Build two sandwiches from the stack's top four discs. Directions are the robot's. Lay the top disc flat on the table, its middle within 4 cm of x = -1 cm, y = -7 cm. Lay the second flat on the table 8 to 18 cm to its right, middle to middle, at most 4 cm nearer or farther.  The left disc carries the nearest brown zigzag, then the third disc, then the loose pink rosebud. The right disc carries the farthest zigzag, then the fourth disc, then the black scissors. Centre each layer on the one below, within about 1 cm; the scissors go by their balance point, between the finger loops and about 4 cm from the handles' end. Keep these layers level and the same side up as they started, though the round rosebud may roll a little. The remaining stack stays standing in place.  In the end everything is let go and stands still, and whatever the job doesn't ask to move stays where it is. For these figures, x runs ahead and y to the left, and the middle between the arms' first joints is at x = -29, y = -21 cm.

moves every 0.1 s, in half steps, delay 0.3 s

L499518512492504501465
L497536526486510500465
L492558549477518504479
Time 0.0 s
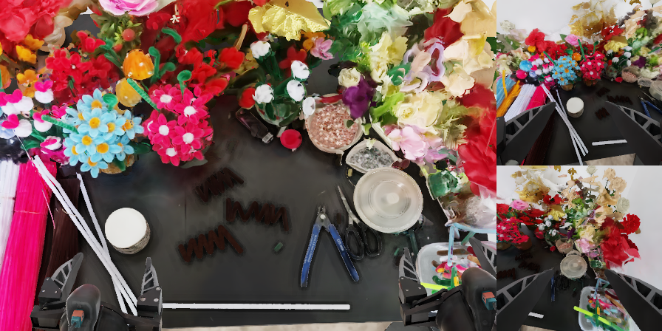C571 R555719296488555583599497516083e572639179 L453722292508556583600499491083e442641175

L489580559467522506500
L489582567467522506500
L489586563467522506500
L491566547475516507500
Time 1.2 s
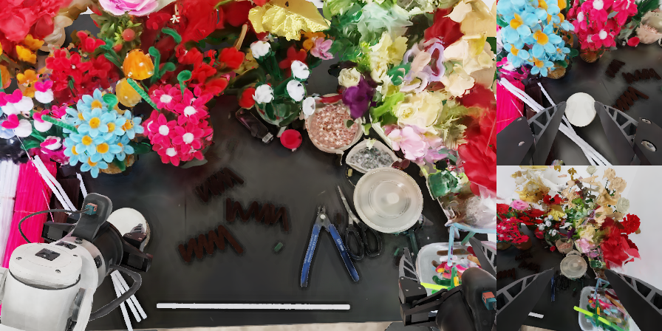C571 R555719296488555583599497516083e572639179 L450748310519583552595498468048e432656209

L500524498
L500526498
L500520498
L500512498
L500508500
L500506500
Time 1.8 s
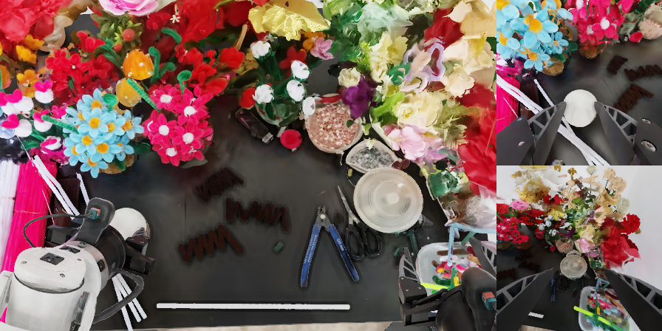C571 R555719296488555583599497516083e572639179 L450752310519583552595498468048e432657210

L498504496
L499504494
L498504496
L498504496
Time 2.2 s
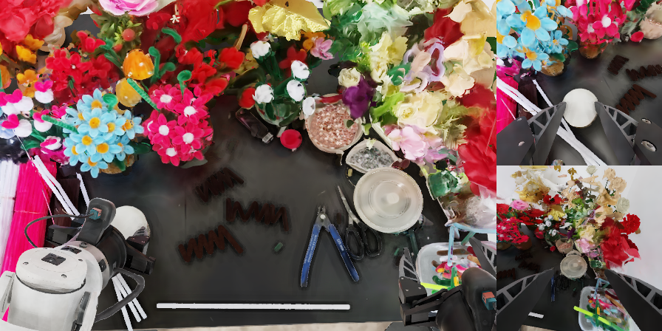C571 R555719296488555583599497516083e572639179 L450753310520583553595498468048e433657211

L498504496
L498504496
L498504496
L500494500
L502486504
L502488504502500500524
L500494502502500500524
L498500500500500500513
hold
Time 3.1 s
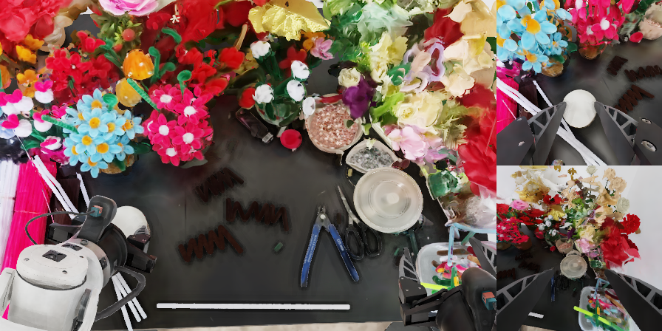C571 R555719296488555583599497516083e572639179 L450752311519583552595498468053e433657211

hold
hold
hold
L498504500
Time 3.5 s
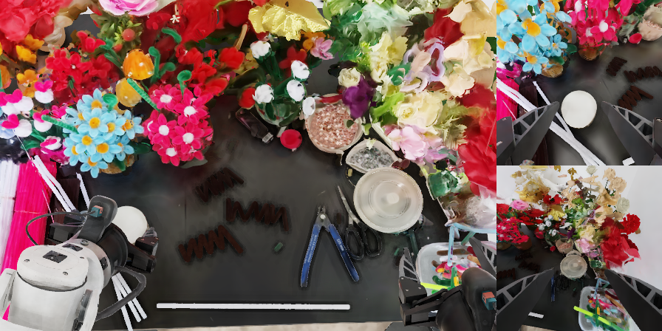C571 R555719296488555583599497516083e572639179 L450752311519583552595498468071e433657210

L498512500
L500512500
L502508500
L504504498500500500480
L504502498500500500480
L504502498500500500489
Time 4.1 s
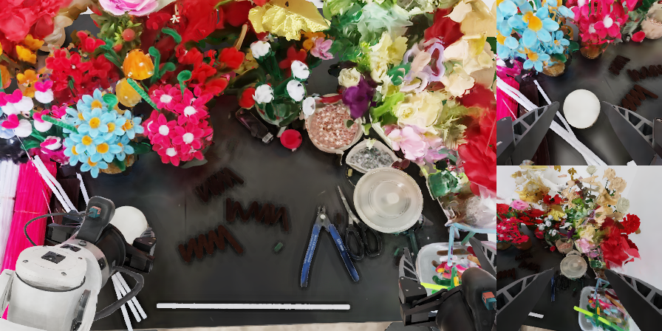C571 R555719296488555583599497516083e572639179 L449753311519583553595499468071e433657211

L504502498500500500493
L502502498500500500493
L502502498500500500493
hold
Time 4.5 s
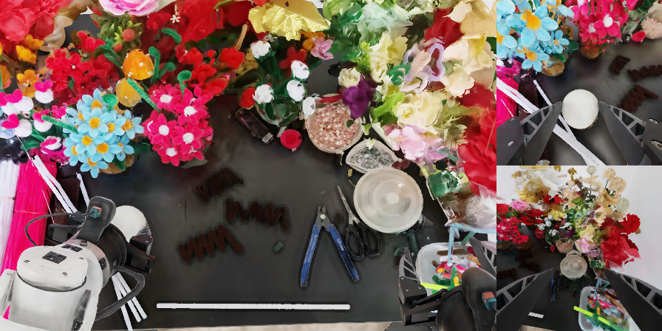C571 R555719296488555583599497516083e572639179 L450753311519583553595499468059e432656210

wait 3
L505478494500504500490
L509456489500506500490
L536466462500530500490
L564486433502552498490
L563526422500552500490
L556554432500544500490
L528562463500526500490
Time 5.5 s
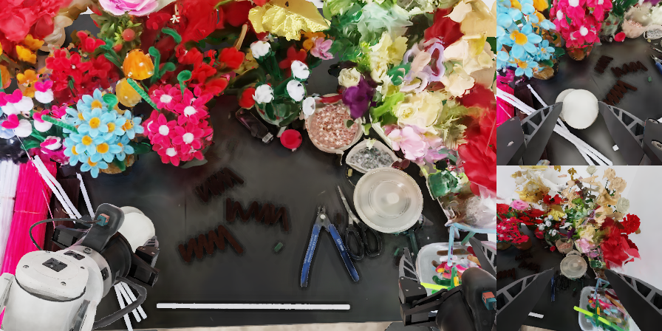C571 R555719296488555583599497516083e572639179 L457749302530583547586499449059e428654208

L506560487498508502490
L498540502
L498524502
L495508506
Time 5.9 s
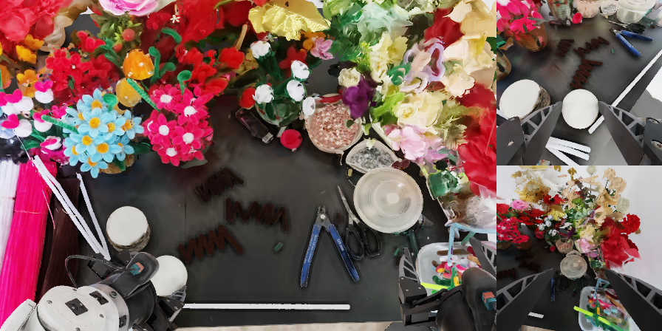C571 R555719296488555583599497516083e572639179 L465760293539583540574498432059e426654209

L498500504
hold
L498500504
L498498504
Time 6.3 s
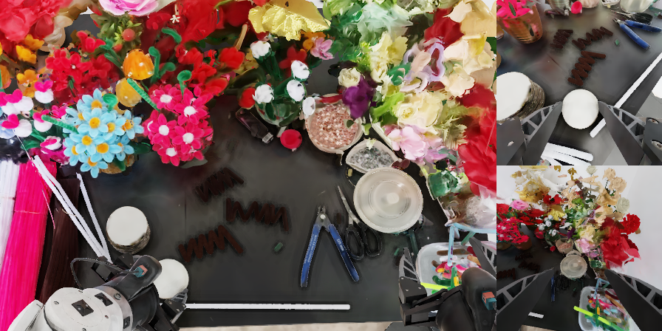C571 R555719296488555583599497516083e572639179 L465763293539583540574498432059e428655211

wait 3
L500500502502500500514
L500500502502500500510
L509482509498508502505
L520464516496514504500
L555464552493532511480
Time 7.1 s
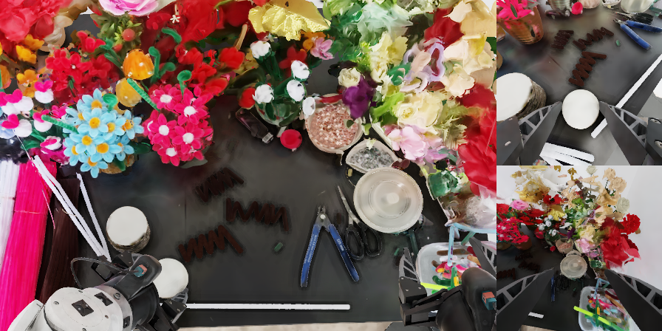C571 R555719296488555583599497516083e572639179 L465763293538583540574499432069e427655213

L581478571488548519480
L568482572494540513489
L541494545495526511500
L517504514495512508500
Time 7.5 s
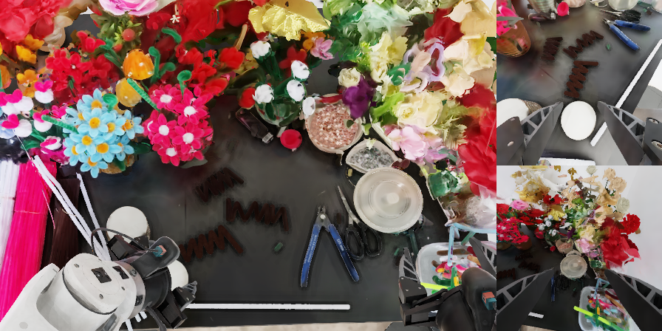C571 R555719296488555583599497516083e572639179 L474758301538589525557499418050e427655221

L509498507
L498504496
hold
hold
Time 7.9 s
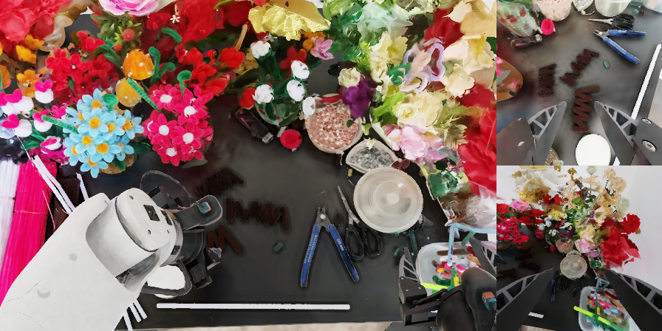C571 R555719296488555583599497516083e572639179 L480757307536591519547500412048e430657233

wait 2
L500514496
L500528496500504500500
L500528498
L498520504
L500512502
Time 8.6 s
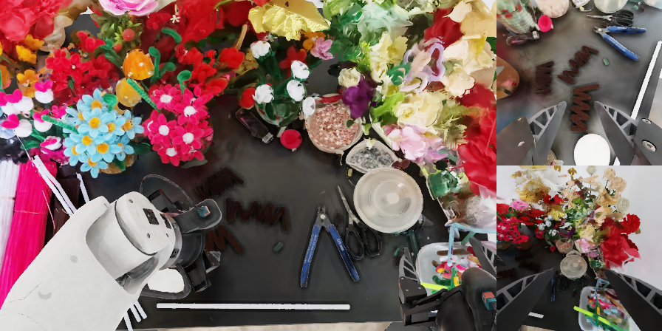C571 R555719296488555583599497516083e572639179 L480760306537591518546499411048e431657233

L500506504
L502502504502500500472
L502500504502500500472
L502500502500500498484
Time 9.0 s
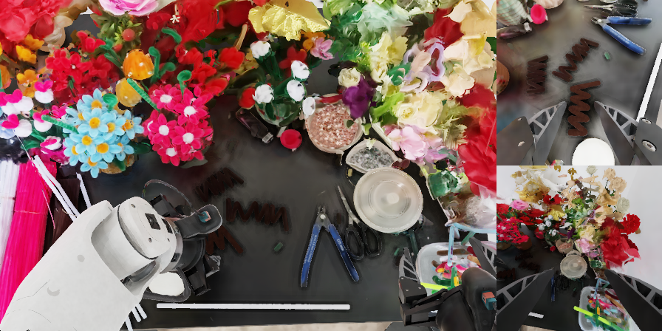C571 R555719296488555583599497516083e572639179 L479763306536591518545499411048e433657235

L502500502500500498490
L502500502500500500490
L502500500500500500490
hold
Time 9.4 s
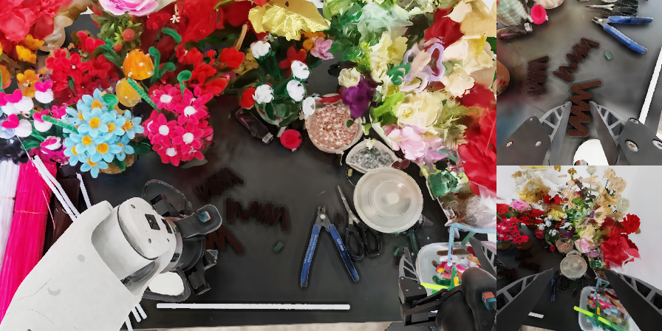C571 R555719296488555583599497516083e572639179 L479763306537591518545500411030e433657235

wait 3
L492476495500496500490
L487454491500492500490
L456464463500474498490
L428484438500456498490
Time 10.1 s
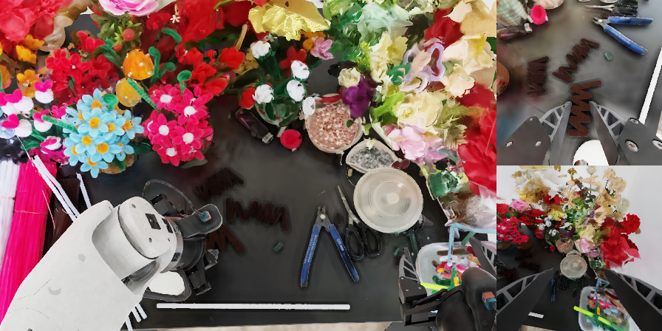C571 R555719296488555583599497516083e572639179 L479762306536591518546500411030e432657233

L429512434498462502490
L455520457500474500490
L478520481502486498490
L493520491
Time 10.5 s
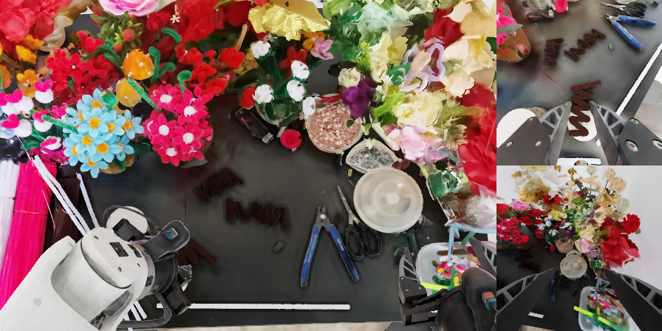C571 R555719296488555583599497516083e572639179 L466759296530592526566500425030e426655219

L500510500
L498504502
L500500502
hold
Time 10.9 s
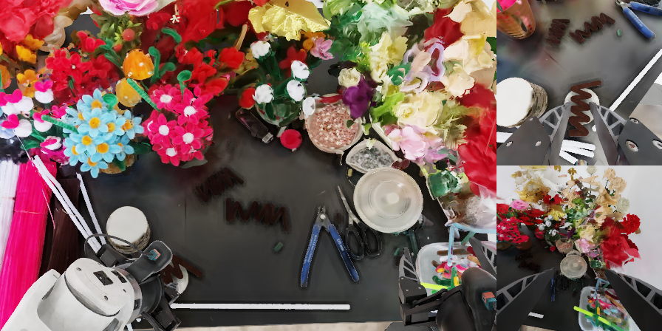C571 R555719296488555583599497516083e572639179 L464762293529591529570500429030e427655215

hold
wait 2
L500498502500500500514
L500498502500500500513
L500476502500500500508
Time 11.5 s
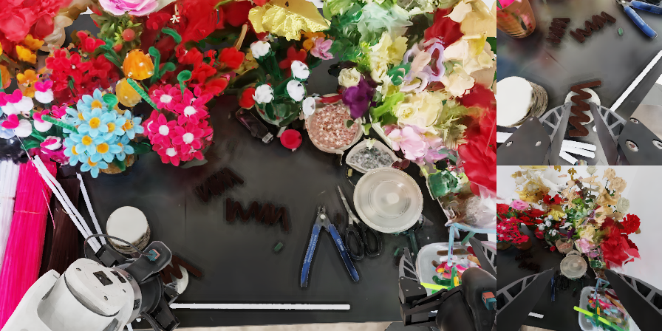C571 R555719296488555583599497516083e572639179 L464762293529591529570500429030e427655215

L500454500
L486440521505484494530
L470432539509468491530
L447458561513454489517
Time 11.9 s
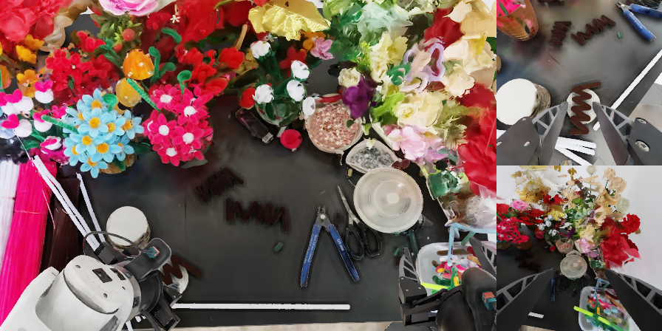C571 R555719296488555583599497516083e572639179 L463758294529591529571500429042e426655213

L441486574518444486500
L450504555513454491500
L464508530509468495500
L482504516504484498500
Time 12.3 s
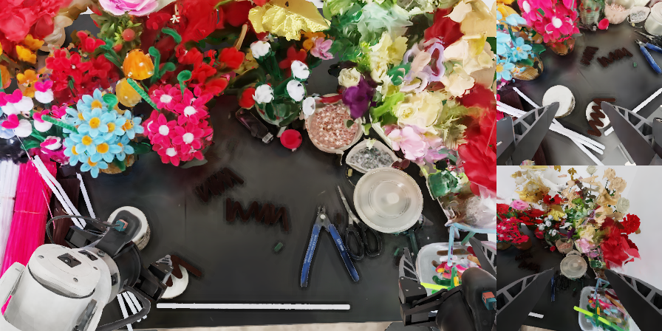C571 R555719296488555583599497516083e572639179 L456748304526586544587499450071e427654209

L492502503
hold
hold
hold
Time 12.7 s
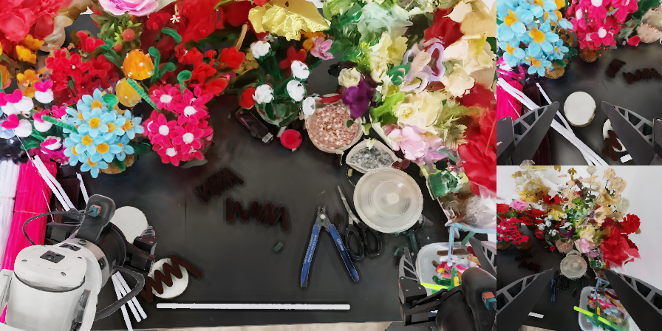C571 R555719296488555583599497516083e572639179 L450749310519583553595499468071e434657209

L500514502
L501524506
L502524504
L502520500
L502514500
L502508500
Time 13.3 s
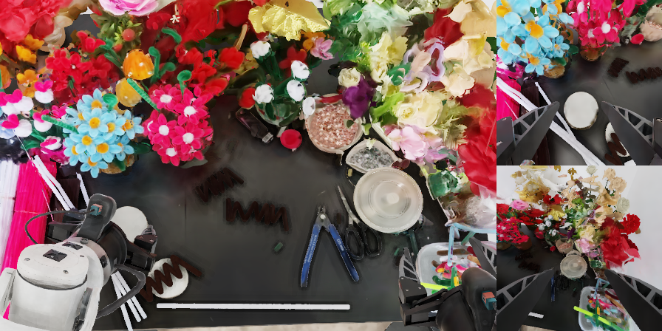C571 R555719296488555583599497516083e572639179 L450752312519583553595499468071e435657211

L500504500500502498480
L502502498500502498480
L500500500500500500489
L502500500500500500493
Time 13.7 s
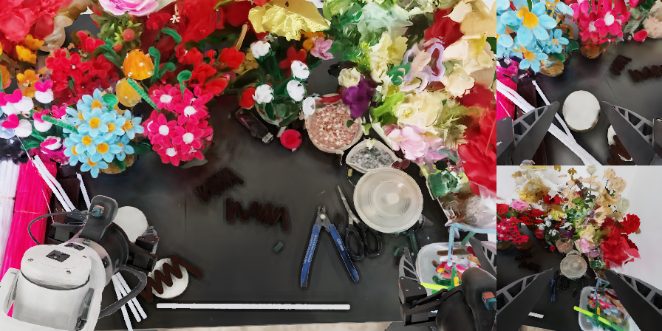C571 R555719296488555583599497516083e572639179 L450754312519583553595499468063e435658212

L502500498500500500493
L502500498500500500493
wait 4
L510482497
L523464492
L563478481
L598504471
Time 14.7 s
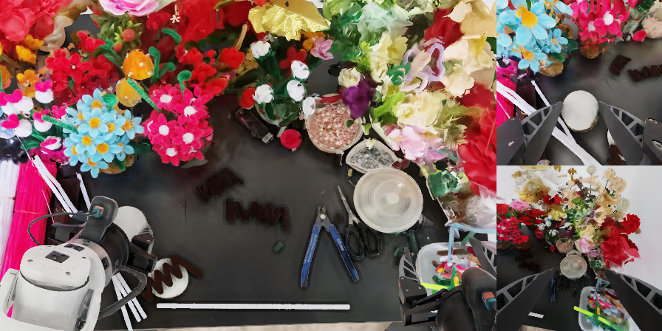C571 R555719296488555583599497516083e572639179 L451753311519583552595499468059e436658211

L619524459
L613526460
L611530458
L611530458
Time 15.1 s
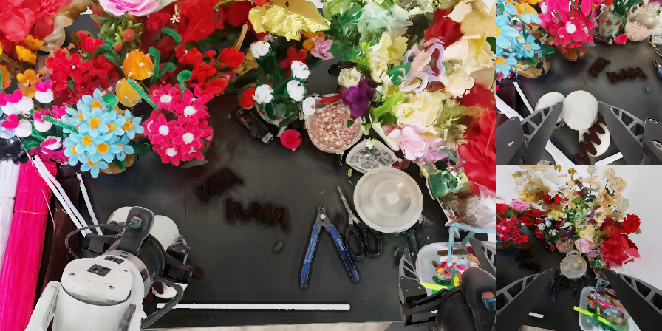C571 R555719296488555583599497516083e572639179 L468752306519583553595499468059e443658206

L582534467
L555538476
L521532490
L508522499
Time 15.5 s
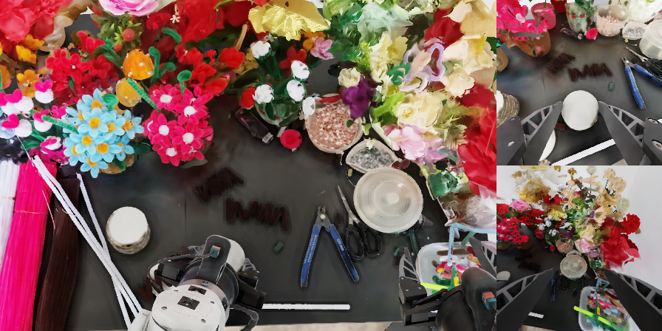C571 R555719296488555583599497516083e572639179 L491758298520582553595498468059e454659205

L496512502
L498504502
hold
L498498504
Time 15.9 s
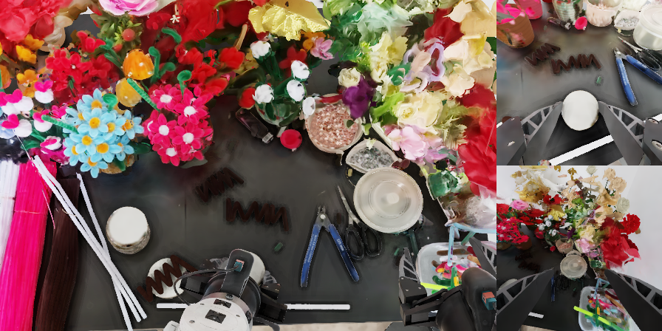C571 R555719296488555583599497516083e572639179 L494763296519583552595498468059e458659207

L498498504
L498500504
hold
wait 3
L500500500500500500514
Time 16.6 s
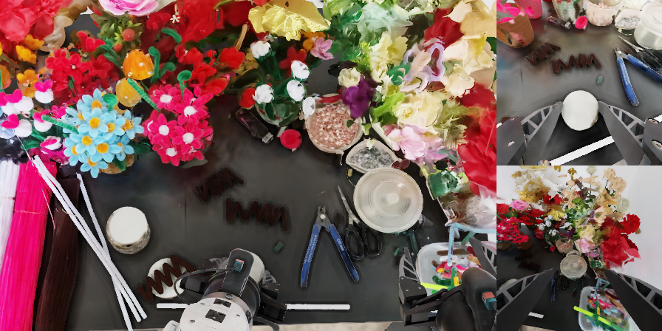C571 R555719296488555583599497516083e572639179 L493763297519583553595498468059e458659207

L500498500500500500510
L496480516500498500505
L492464531502496500500
L485468577508488499500
L478486608510480497500
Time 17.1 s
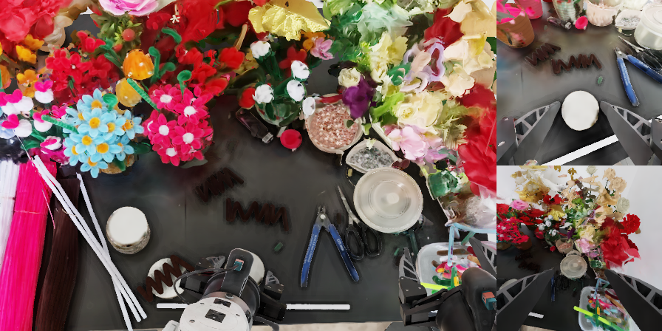C571 R555719296488555583599497516083e572639179 L493762298519583552595499468068e458660209

L476492628510478497500
L474500622508480499500
L480500590506484501500
L487502559504488500500
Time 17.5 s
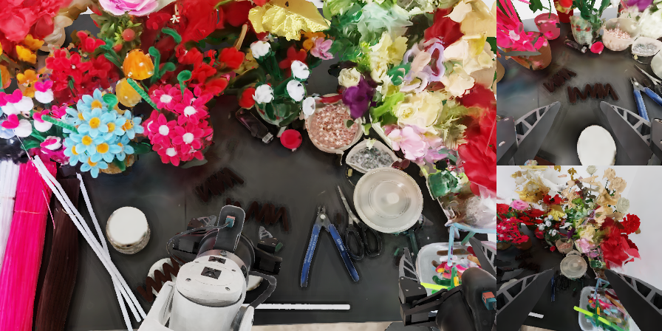C571 R555719296488555583599497516083e572639179 L489757318513579560598499480068e461661218

L495506524
L497502506
L500504496
L500502496
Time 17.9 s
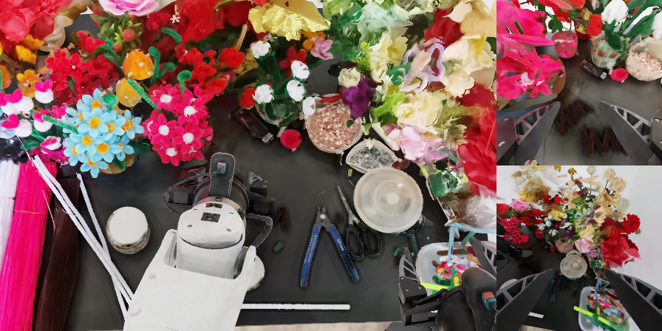C571 R555719296488555583599497516083e572639179 L486757333507576564599500489068e464661230

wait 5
L500516498500498500500
L498530496500494500500
L498530496
L500522498
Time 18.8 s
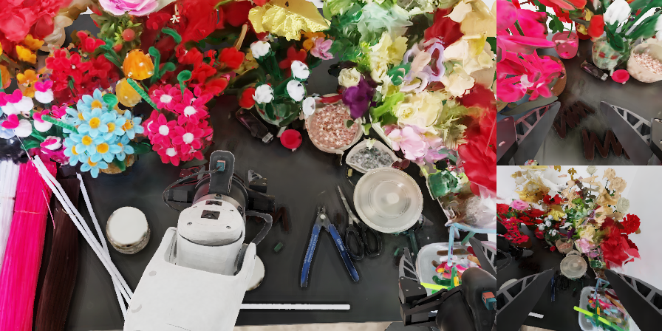C571 R555719296488555583599497516083e572639179 L486758332507576564599500489068e465660232

L500514500
L500508500
L500504502500500500474
L502500504500500500474
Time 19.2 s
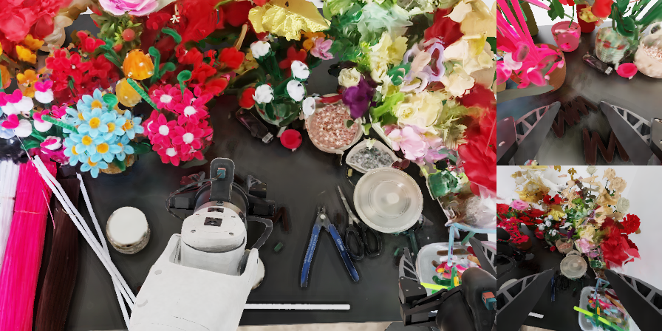C571 R555719296488555583599497516083e572639179 L486763331506577564600500491068e466660236

L502498502500500500486
L502498502500500500491
L500498502500500500491
L500500500500500500491
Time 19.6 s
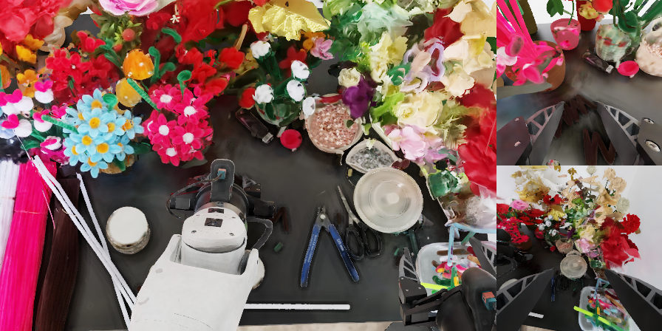C571 R555719296488555583599497516083e572639179 L486764332505577564600500491052e466660235

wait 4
L500480496
L503462492500502500490
L513462459502512500490
L523472424502522500490
L527492398500526500490
L531496399500526498490
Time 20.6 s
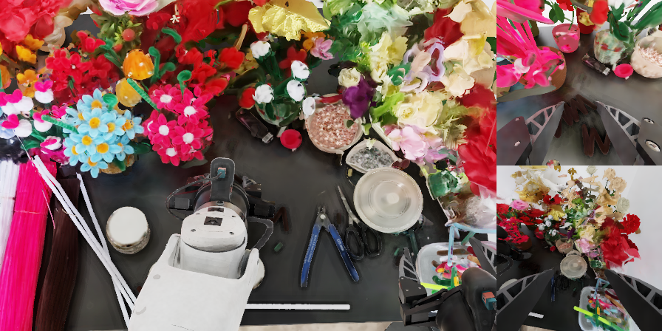C571 R555719296488555583599497516083e572639179 L487758329508576564599500488052e464660227

L531504399500526498490
L529508403500526500490
L520516430500518500490
L515522457500512500490
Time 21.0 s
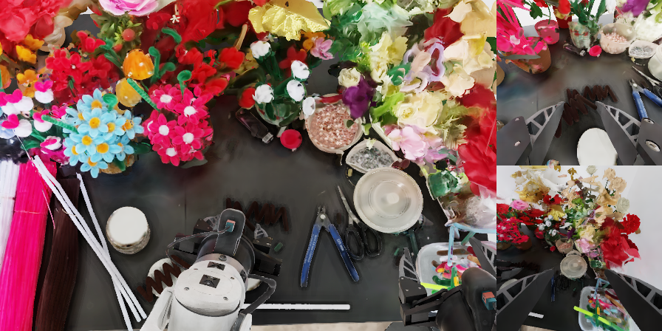C571 R555719296488555583599497516083e572639179 L492758307520577561595500470052e458660211

L508520481
L503518490
L502508500
L502504498
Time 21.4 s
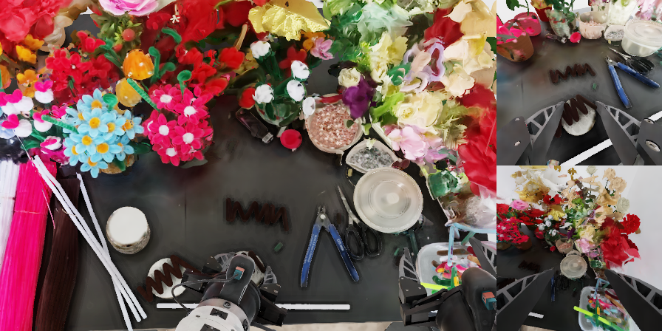C571 R555719296488555583599497516083e572639179 L495761297525577559592500461052e455659205

hold
hold
hold
hold
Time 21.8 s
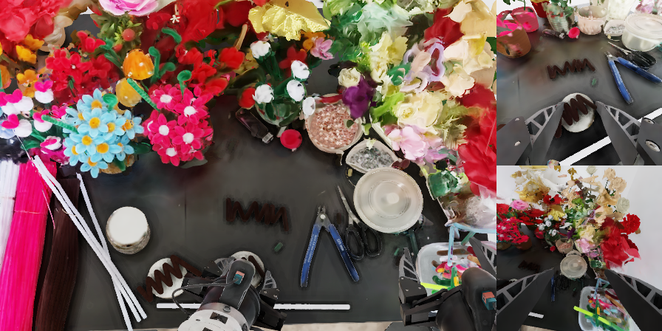C571 R555719296488555583599497516083e572639179 L495762297525577559592500461052e455659206

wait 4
L500500500500500500514
L500498500500500500513
L489476505500498500508
L479456508
L433458523496496500508
L396470535494494501508
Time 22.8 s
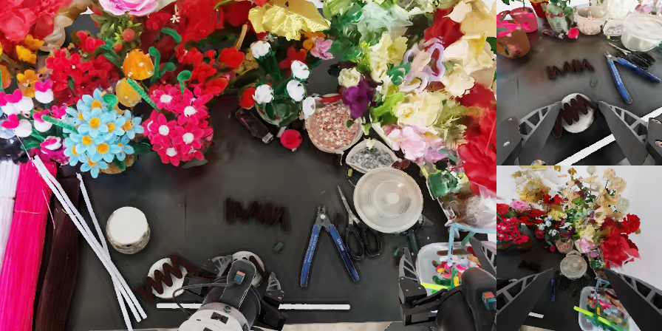C571 R555719296488555583599497516083e572639179 L495761297525577559592500461063e454659206

L374476544496494504505
L381478543494494501500
L376478545494492503500
L378480545494494503500
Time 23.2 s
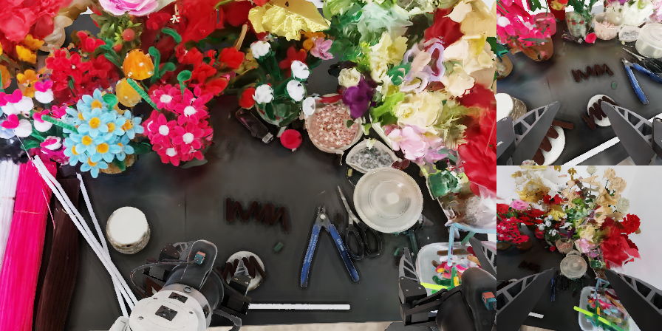C571 R555719296488555583599497516083e572639179 L477755302523580556593499463071e446658204

L408484534496496502500
L433490525498496502500
L471498507
L488498503
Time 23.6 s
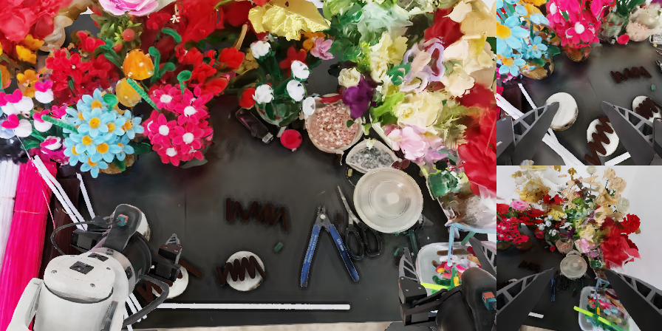C571 R555719296488555583599497516083e572639179 L454750311520582553594499467071e437657208

hold
hold
L500512500
L502524500
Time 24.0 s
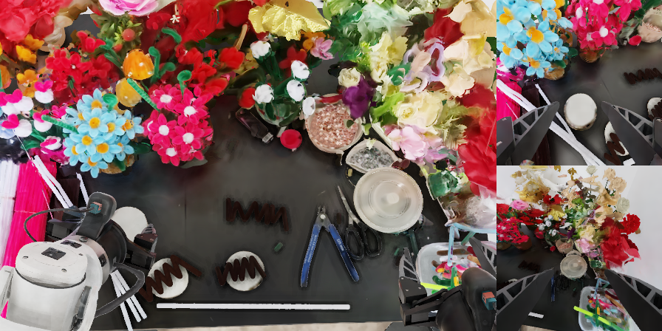C571 R555719296488555583599497516083e572639179 L450750312519583553595499467071e434657210

L502524500
L500520500
L498512502
L498508500
L498504500500500500480
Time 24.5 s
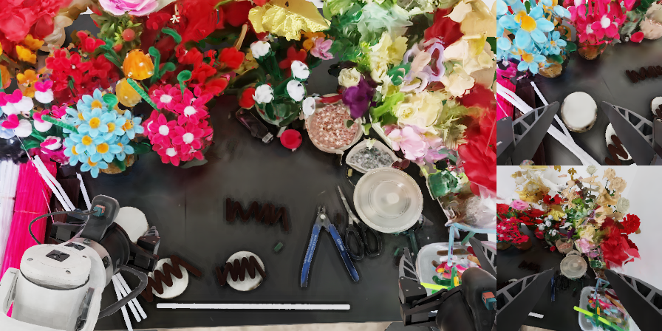C571 R555719296488555583599497516083e572639179 L451754312520583553595498467071e435658212

L500502500500500500480
L500500502500500500489
L500500502500500500493
L500500500500500500493
